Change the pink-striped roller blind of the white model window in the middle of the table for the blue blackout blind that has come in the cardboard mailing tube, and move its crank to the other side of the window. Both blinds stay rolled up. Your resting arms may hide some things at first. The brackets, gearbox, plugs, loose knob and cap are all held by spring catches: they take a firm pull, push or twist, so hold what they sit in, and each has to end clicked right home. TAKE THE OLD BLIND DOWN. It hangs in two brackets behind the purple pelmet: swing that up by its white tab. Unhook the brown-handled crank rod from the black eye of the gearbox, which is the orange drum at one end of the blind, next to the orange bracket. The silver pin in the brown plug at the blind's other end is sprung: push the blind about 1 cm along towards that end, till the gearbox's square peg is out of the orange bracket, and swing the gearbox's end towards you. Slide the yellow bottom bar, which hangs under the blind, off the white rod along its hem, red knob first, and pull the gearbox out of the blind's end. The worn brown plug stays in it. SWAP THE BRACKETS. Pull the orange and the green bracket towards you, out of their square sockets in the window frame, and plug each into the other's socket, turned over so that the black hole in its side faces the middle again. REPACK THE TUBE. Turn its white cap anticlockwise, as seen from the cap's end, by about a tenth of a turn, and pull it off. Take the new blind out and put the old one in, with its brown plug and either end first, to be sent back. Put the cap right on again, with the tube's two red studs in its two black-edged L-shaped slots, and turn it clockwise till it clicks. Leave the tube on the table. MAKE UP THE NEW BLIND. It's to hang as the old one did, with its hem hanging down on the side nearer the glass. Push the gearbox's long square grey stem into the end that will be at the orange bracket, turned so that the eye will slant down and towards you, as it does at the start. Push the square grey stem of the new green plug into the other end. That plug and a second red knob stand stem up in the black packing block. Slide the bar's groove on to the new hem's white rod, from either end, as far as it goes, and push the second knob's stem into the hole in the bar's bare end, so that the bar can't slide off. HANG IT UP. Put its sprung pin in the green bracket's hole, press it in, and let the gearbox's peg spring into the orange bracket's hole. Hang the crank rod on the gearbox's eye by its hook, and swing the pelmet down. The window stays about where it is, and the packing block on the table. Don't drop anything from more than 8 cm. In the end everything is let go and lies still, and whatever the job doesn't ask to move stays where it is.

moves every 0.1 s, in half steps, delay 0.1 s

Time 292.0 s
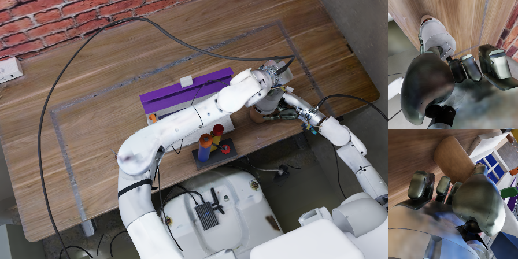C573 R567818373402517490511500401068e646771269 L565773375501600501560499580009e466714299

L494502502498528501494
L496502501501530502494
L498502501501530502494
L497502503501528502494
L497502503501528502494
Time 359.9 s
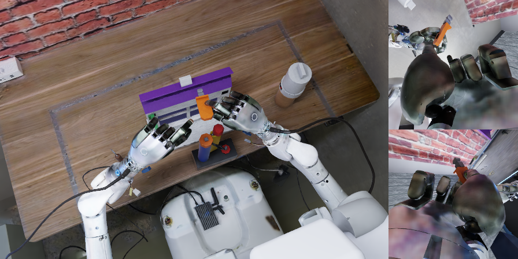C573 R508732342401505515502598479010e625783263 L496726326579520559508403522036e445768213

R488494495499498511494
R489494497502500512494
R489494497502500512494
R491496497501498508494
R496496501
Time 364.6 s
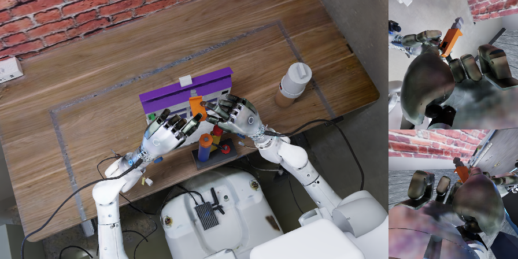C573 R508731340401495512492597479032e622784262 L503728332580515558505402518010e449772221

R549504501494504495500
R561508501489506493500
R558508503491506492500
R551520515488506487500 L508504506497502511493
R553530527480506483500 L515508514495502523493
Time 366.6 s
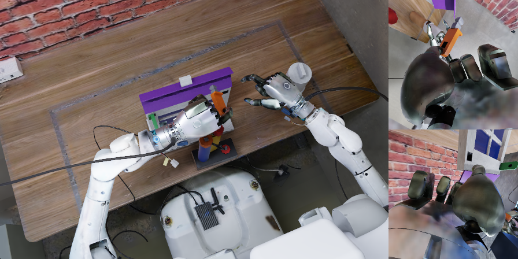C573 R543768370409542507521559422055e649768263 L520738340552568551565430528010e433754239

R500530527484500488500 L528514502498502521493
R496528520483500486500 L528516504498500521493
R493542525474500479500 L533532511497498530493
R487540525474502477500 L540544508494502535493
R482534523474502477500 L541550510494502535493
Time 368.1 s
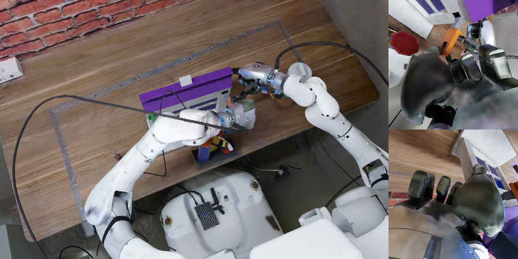C573 R535793382433571477532500405059e643765297 L534776350492593537594495533010e443744273

R484514495500500500495 L504522505498502507493
R481518493500500500495 L503506501
R481518492
R488510495
R491506499
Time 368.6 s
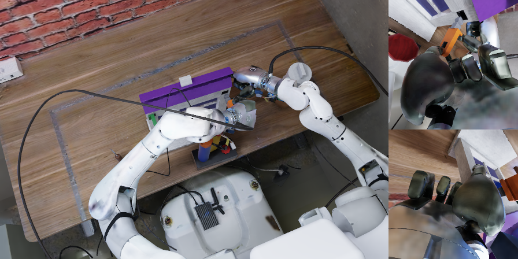C573 R532797380433571477532500405057e641766297 L534781351488593536595500532010e445743276

R489508499
R489510497
R488510495
R489508497
R491506497
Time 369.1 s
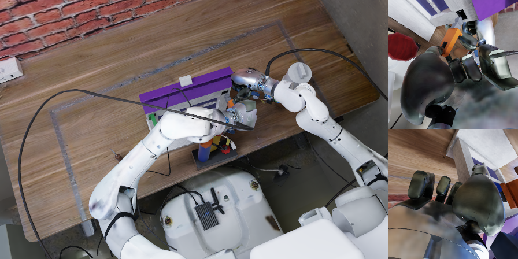C573 R529799379433571477532500405057e640767297 L535780351488593536595500532010e445743276

R496502499500500500460
R498500501500500500460
R498500501500500500469
R498500501500500500469
R498500501500500500469
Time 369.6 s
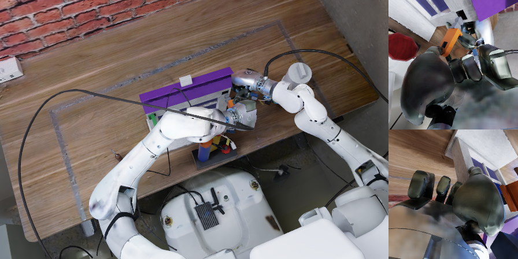C573 R529800379433571477532500405035e639768297 L535780351488593536595500532010e445743276

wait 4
L497500503501500497493
L494502506505502494493
L491502511
L492504513
L495502510
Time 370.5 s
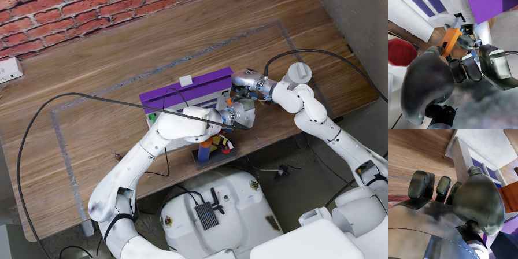C573 R529800379433571477532500405035e639768297 L533781353490592538595498531010e445744275

L497498511
L497498516
L497496511
L495498512
L493498517
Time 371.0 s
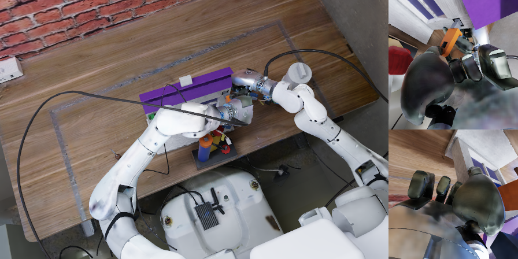C573 R529800379433571477532500405035e639768297 L533781355490592538595497531010e445743276

L492498521
L492498521
L494496514
L492496513
L490496516
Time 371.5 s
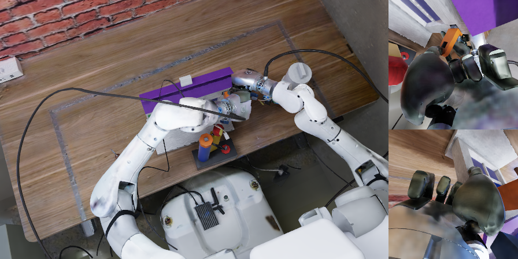C573 R529800379433571477532500405035e639768297 L531781359490592537595497531010e446742277

L485496519
L483498518
L483498518
L480496523
L475496527
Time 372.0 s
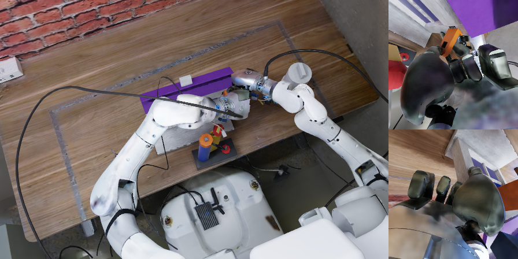C573 R529800379433571477532500405035e639768297 L531781360492593537596497528010e446741278

L473496527503494501493
L470496531503492503493
L467496536503492503493
L463496537503492503493
L465496534504490505493
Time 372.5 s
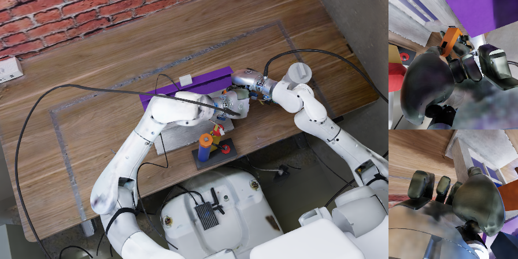C573 R528800380433571478532501405035e639768298 L531781361495593535597496526010e447740279

L465496534506488505493
L500500500500500500493
hold
L497500503
L497500503
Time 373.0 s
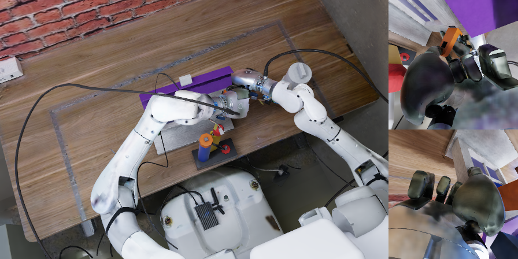C573 R528800380433571478532501405034e639768298 L531781361495593535597496525010e447740280

L497500503
R499500498498500501532 L497500503500498500527
R499500498498500501532 L497500503500498500527
R499498498500500500522 L499500503500500500517
R502498499 L501502497
L503500497
L503500497
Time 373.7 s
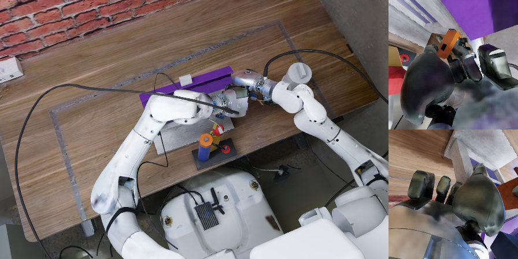C573 R528800379433571477532500405060e639768297 L530781362494593536596496526031e447740279

R501498504
R501498504
hold
R521476508 L503470489
R540456514 L505440477
R548450518506500500500 L496434480501492491500
R545456515513500500500 L486442483498484482500
R537476505523500499500 L475462481494480475500
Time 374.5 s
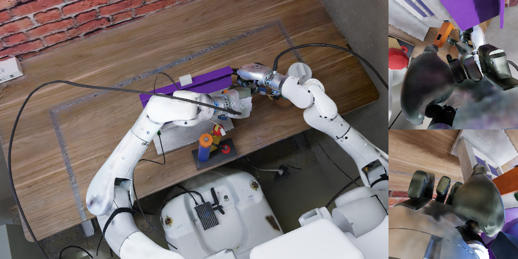C573 R536792382433571480532503405060e643765296 L532770357499594534595491528031e444738277

R531492499533500498500 L470472478493478471500
R529508486533500498500 L465480476492476469500
R529514485534502500500 L464482472492476469500
R530520482535500499500 L461486470491476471500
R528524476533496498500 L459488471491476471500
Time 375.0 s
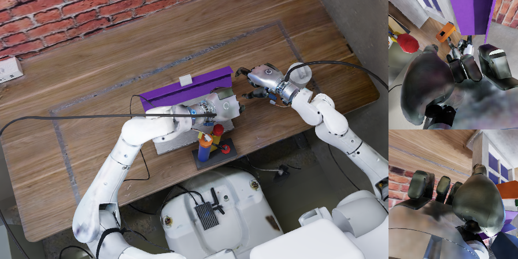C573 R543789383433574504531533411060e651763283 L525762350518594530583469547031e435744261

R530526476530490497500 L459492469490476470506
R533528477530488495500 L456496468490476470506
R535532478529486493494 L456502468491476471506
R532532475529482491494 L456504468491474471500
R532532475525480488500 L459506465491474471500
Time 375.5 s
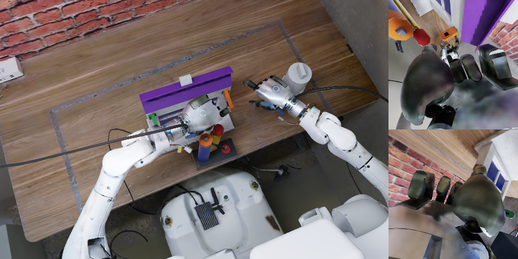C573 R550794377434572521543559431057e658758272 L515758342540587529558452566038e429748235

R532530475522478489500 L459510465491476471500
R528526476519474488500 L461516464491476471505e494476397
R528526476518474484500 L462518466489476472505e501474399
R524522476517474482494 L467524462489476472506
R519522475515472482494 L469526464491476471500
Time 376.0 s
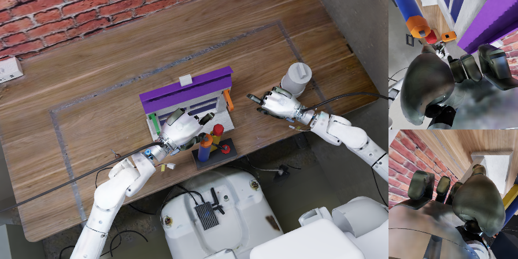C573 R556799371438575521562564454055e663750274 L507758336554577534531445577043e429746212

R515518476513470481500 L473532462490476470505
R515518476510472480500 L475532466492476469500
R513514475510472480500 L477534467492476469500
R510516474510472480500 L480538471494476468500
R506514473513472481494 L485540473494476468506
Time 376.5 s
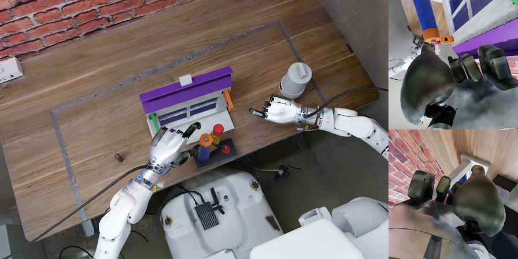C573 R558802363446583515581556480050e665742281 L501764328565562543499444583048e438749192

R504514467514472483494 L488544475493476466506
R498514461515472482495 L492546475496476468505
R492514456518472484500 L495552477494476468500
R485512452520472485500e500506494 L500556479493478466500
R480512450520474485500e499514490 L501556483495478466500
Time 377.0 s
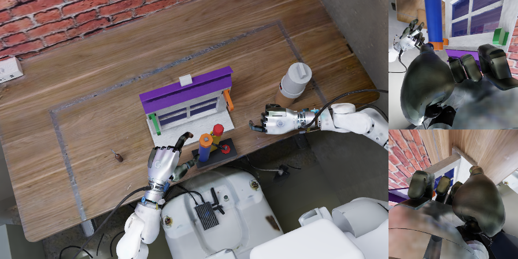C573 R558806354457589516590542510041e666736286 L498773323570544556466451580054e453757179

R465506448523476486495 L504560486495478466500
R458508448525478486495 L508560487495478466500
R451512444525478486500 L511562488496478468500
R444516444523480486500e492516509 L512560490496480468500
R461510462514488491500e492526501 L508542493497488478500
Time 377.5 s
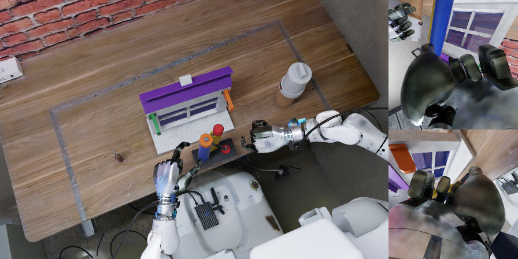C573 R549809343465589528590523536035e666736287 L499786320568524569439466572054e468764174

R457508465515488493500 L509538495498488480500
R448512468520484490500 L508540498498484475500
R453510465514486491500 L510540497496488480500
R460510473512486490500e477538520 L510534499496488482500
R463512476511486488500e471548520 L506530500498486482500
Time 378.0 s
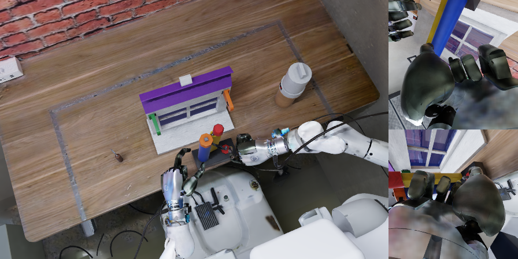C573 R539812335470588538587509549035e662740292 L501795319563514577426480564054e478768174

R457504478510488493500 L510532499496490482500
R467504483509488495500 L506526500498492486500
R482504489503494497500 L504522499498492488500
R494502494 L504522499498492488500
R497500497 L504520499498494488500
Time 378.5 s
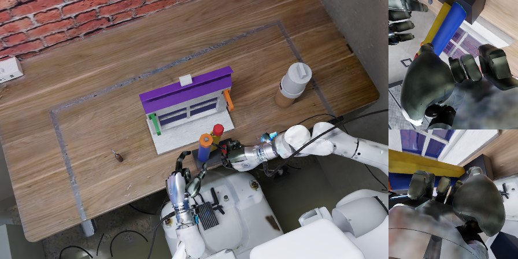C573 R532814332472586541583500556035e657747296 L502801319557507582419491557054e486771175

L504518501499494490500
L504516501499494492500
R501502496 L504516501499494490500
Re498510492 L502514499498494492500
Re498510492 L502510499
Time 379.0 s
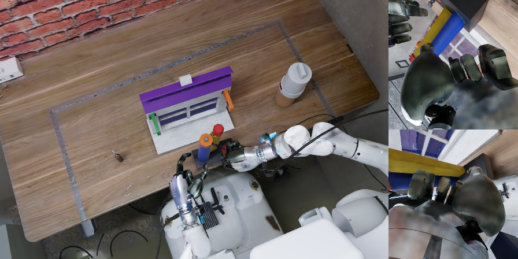C573 R532814331472587541583500556035e657748296 L503805319553503585415499553054e490773176

L502506499
L501504497
hold
hold
hold
hold
